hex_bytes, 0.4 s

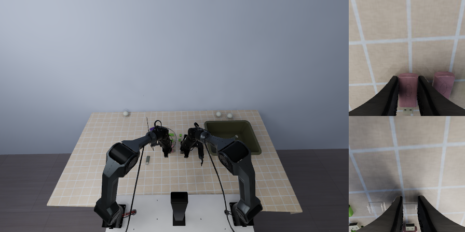R 43 851 397, -29 96 0, -2 0 -100, 18. L -43 852 400, 14 99 0, 2 0 100, 19. Camera 866, -1 78 62, 100 1 0

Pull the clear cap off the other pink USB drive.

7FE80980F7F78027F2A8C7F27F980680D7FD7FCA77
